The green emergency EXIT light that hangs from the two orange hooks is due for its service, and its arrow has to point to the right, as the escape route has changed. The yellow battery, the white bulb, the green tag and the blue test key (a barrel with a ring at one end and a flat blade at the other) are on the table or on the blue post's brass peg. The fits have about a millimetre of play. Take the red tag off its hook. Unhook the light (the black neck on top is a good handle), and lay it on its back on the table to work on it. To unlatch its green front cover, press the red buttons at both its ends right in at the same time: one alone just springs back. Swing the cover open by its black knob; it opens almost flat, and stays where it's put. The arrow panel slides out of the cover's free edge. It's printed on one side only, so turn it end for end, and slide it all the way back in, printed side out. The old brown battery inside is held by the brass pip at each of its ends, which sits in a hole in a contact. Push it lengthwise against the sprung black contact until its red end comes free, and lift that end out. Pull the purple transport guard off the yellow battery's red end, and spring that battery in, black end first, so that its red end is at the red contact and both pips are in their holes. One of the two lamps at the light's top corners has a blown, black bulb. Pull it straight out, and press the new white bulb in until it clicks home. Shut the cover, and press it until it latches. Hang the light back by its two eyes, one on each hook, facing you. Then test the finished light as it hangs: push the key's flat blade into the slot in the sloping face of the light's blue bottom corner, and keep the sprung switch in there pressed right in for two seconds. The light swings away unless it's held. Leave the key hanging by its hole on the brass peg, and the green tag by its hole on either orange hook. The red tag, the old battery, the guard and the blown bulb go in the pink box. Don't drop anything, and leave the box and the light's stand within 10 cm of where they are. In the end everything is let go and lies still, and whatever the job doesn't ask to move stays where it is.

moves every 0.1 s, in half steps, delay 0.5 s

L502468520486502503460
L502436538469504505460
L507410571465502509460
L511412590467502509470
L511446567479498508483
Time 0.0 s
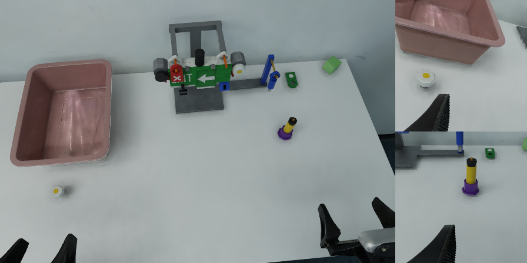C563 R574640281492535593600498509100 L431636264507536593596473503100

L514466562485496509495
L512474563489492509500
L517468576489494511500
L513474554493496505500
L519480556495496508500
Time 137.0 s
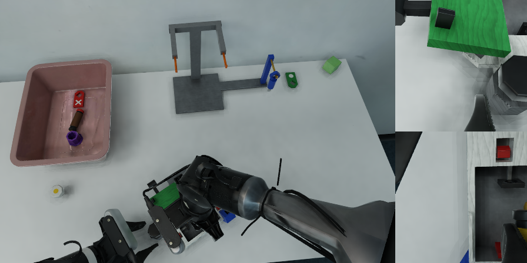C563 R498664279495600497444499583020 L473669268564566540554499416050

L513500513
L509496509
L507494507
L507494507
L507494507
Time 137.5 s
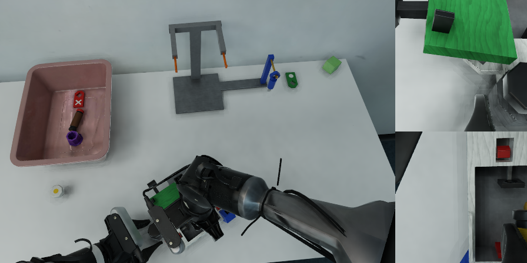C563 R498664279495600497444499583020 L475672270564566540554499416050

L505496507
L504496504502502498472
L502498502502500498472
L502500500500500500485
L500500500500500500488
L500500500500500500488
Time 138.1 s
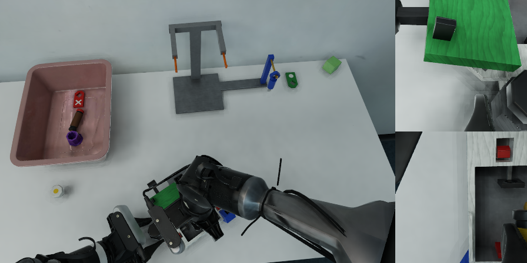C563 R498664279495600497444499583020 L476672271564565540554499416050

L500500500500500500488
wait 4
R504518502
R506538503502502496490
R506548503
R506550503502504496490
R504544502
R502538502
R502526500
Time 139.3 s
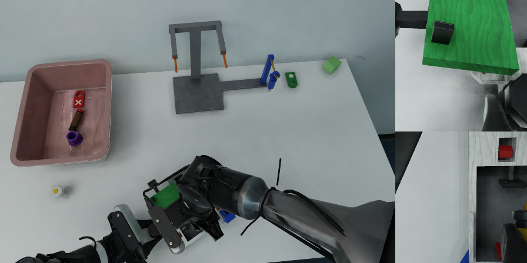C563 R498664279495600497444500583020 L476671271565565541554500416035

R502514500
R502508500
R502506498
R498506496500502504490
R494506495497502506490
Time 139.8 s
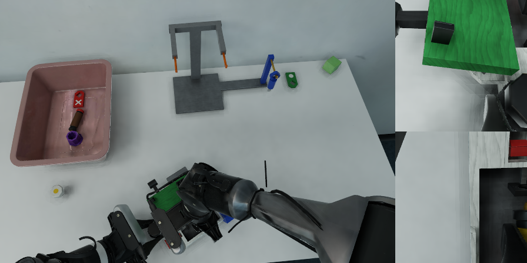C563 R499673279497600498445500583020 L476671271565565541554500416035

R491504493497502508490
R489502491495500508490
R489504489495500508490
R489506491495500508490
R489506491495500510490
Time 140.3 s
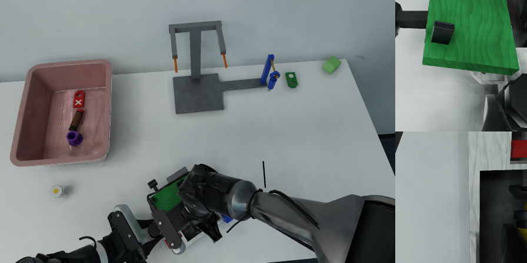C563 R499674279497600498445500584020 L476671271565565541554500416035

R487508491495500510490
R483506490493502511490
R481502490493502513490
R483502490492502515490
R483502490490500517490
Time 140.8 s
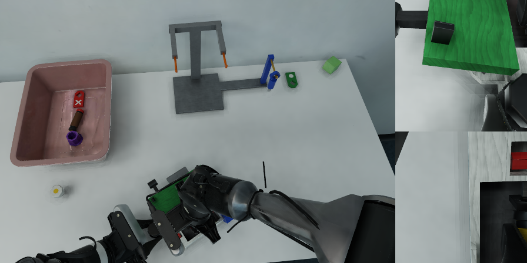C563 R497674278494600496445500584020 L476671271565565541554500416035

R487504491488500519490
R489502491488500521490
R489504491486500523490
R491504491486500523490
R491504491486500523490
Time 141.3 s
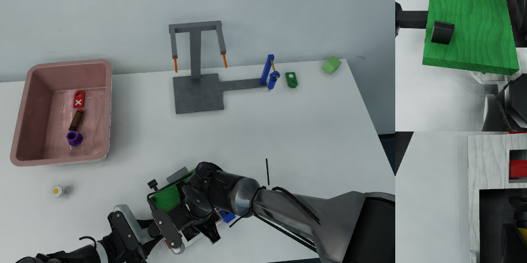C563 R496675277488599492445500584020 L476671271565565541554500416035

R493504491486500521490
R493502491490500515490
R491502491493502509490
R491500491495502506490
R493500493
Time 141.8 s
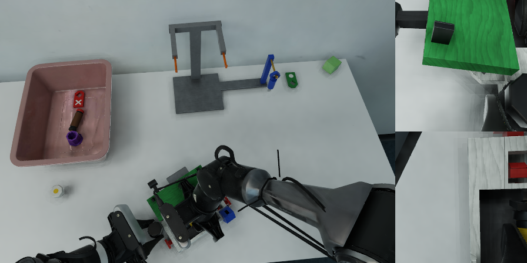C563 R495676277476596484445501584020 L476671271565565541554500416035

R493500493
R493500493
R495500493
R496500496
R496500496
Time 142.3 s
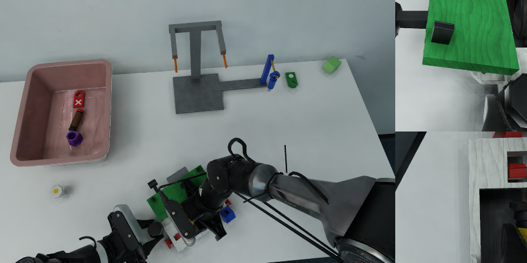C563 R495676277470593480445500583020 L476671271565565541554500416035

hold
hold
R504500500
R508500505502498498490
R511500507
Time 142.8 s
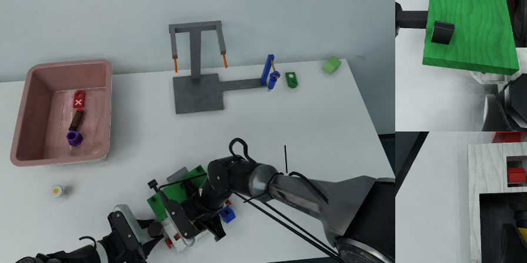C563 R494676276468593479446500584020 L476671271565565541554500416035

R515500510
R519500514
R521500514
R517500512
R513500509
R511500509
R511500507
R510500505
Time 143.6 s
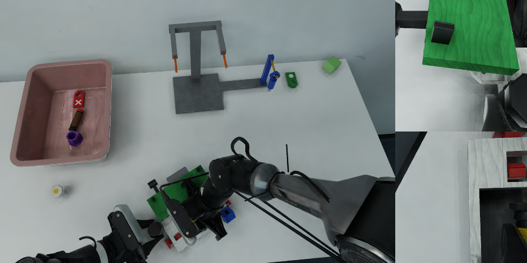C563 R495676277468592479445500584020 L476671271565565541554500416035

R506500505
R506500503
R504500502
R504500502
R504500502
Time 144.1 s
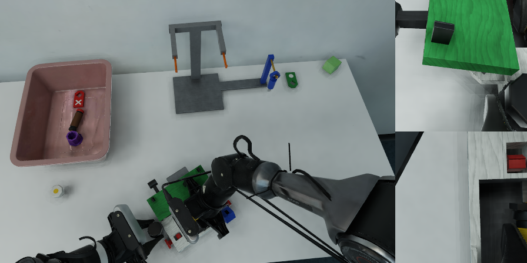C563 R496676277468592479445500584020 L476671271565565541554500416035

R504500502
R504500502
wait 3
R502500500500500498514
R502500500500500500511
R502500500500500500507
R496498498
R492496495
R492498495
R492498495
R494498497
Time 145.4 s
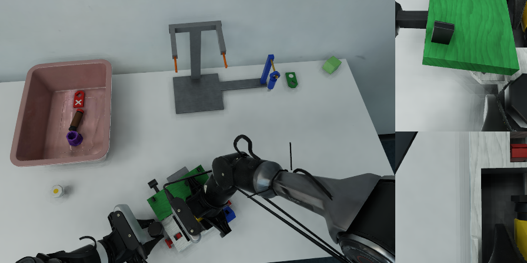C563 R497677278470593480444500583031 L476671271565565541554500416035

R496468498
R496440498
R496418498
R498436502
R501464506510514497470
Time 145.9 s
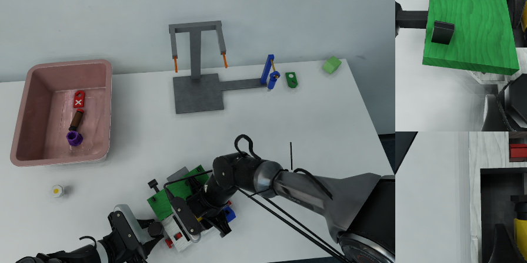C563 R497677278469593480445500583031 L476671271565565541554500416035

R503486510516528498470
R504500517522538500485
R504510522526544503500
R500512524525544509500
R498508524525544513500
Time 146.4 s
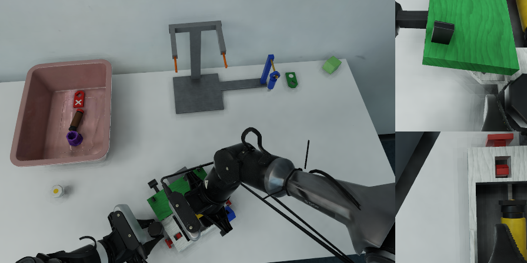C563 R497666278468593480446500584023 L476671271565565541554500416035

R496506524522542516500 L500500500500500500516
R492502523522542520500 L500500500500500500516
R488500519520540526500 L500500500500500500511
R484498517519540530500
R481494512515532530500 L487474493
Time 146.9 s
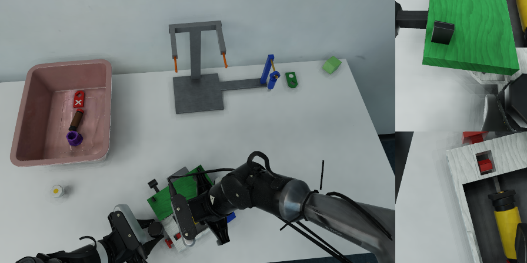C563 R498666279465594500469489594000 L476671271565565541554500416035

R479490508511528531500 L475446487
R479488506509522529500 L466432481
R478488500507520531500 L465442505505496511492
R478488496503520534500 L468454535512490517492
R479486494503516532500 L474462556518486518500
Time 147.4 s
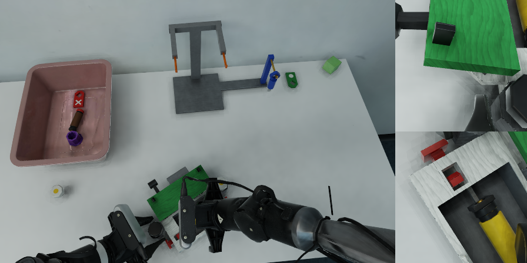C563 R498667281456587522499475597000 L476671271565564541554500416050

R475482487500514536500 L475460572520482518500
R474480481498512538500 L476458578520480520500
R476482481497510534500 L479464570516482518500
R477478474494508538500 L474474564508480525500
R475476465490506541500 L470484559501476530500
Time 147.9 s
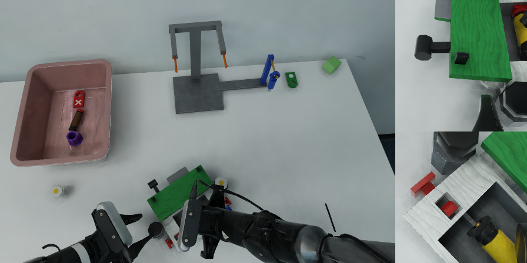C563 R495667281446578533520474595000 L471659273562564546554508416043

R474478457483504547500 L471494545488474535500
R473480451481502548500 L475504528481476534500
R473510465486500535500 L483516504471480529500
R480514480492498519500 L491518493474488520500
R481530492497498512500 L502520478468494517500
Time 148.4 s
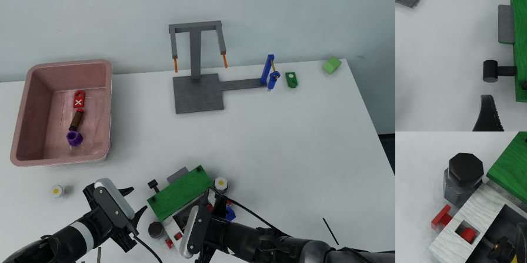C563 R492664277433565536534483593000 L467653286547566559561525424043

R493538491498498502500 L516520461460498514500
R501546490496498496500 L525520448454502516500
R509542489495498491500 L530518439454506514500
R513538489495498489500 L530516439459508510500
R513532489495498491500 L525512446465506509500
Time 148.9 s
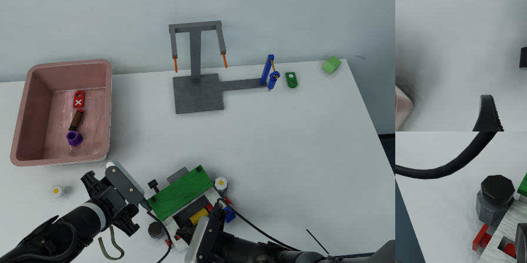C563 R488664270422553533539500592000 L463653290525580555564529429043

R517538488493498489500 L522506456471506505500
R519542488493498487500 L520502464478506504500
R521544486493498485500 L517502468482506502500
R522546484492498483500 L515502473484504502500
R524548484492496481500 L513502475486504501500
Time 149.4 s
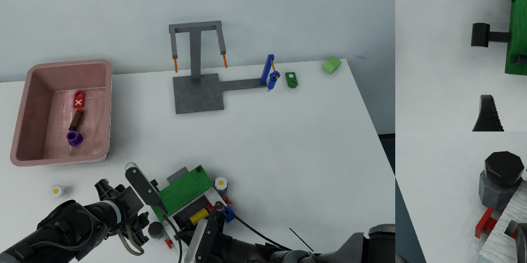C563 R488670270423555532539500592000 L468656281518593531560515422043

R526550484492498481500 L512500479486504501500
R526552482492498481500 L512500479486504501500
R528554483490496479500 L514500479486504503500
R528554485490498481500 L510500483490504503500
R526554482490498481500 L507500489494502501500
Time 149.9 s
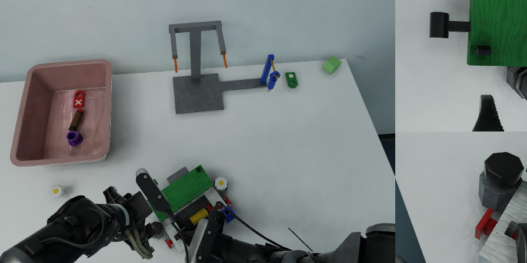C563 R488670270422554532539501592000 L471657275518597519558506418043

R526554482492496479500 L505500492
R526554482492496479500 L505500494
R528554483492496479500 L503500494
R526554482490498479500 L503500494
R526554482490498479500 L503500494
